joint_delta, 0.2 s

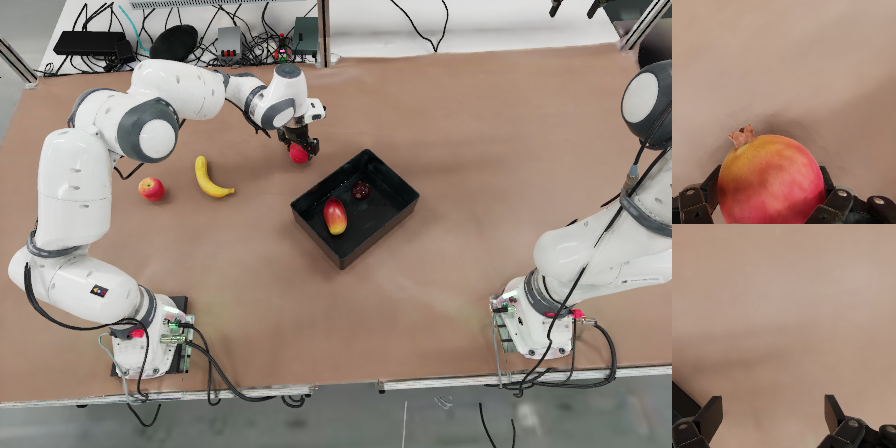R joints -7 6 0 -82 2 87 -2, 579 -588 472, -5 2 -100, -6 -100 -1, 84. L joints -24 45 -16 -93 17 136 -18, 541 111 25, -1 0 -100, -48 -88 0, 74. Camera -249 9 1076, 44 -1 -90, -4 -100 -1

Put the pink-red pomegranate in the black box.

R500500500500500500500499 L502493499494499499500460
